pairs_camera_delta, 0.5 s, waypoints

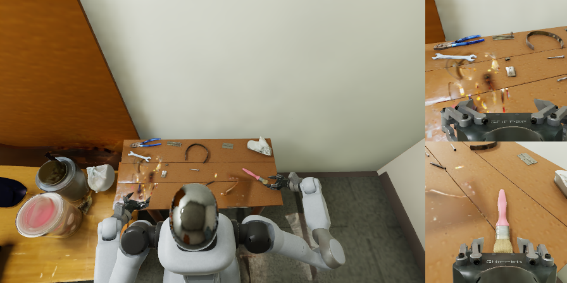R 340 249 1449, -60 3 80, 57 -69 45, 57. L -401 301 1310, 20 -33 92, 97 22 -13, 102. Camera 1391, 2 -54 -84

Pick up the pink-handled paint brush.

R: position x=-30 y=-1 z=+49 rotation rx=+0.0 ry=+0.5 rz=+0.6 grip=-7
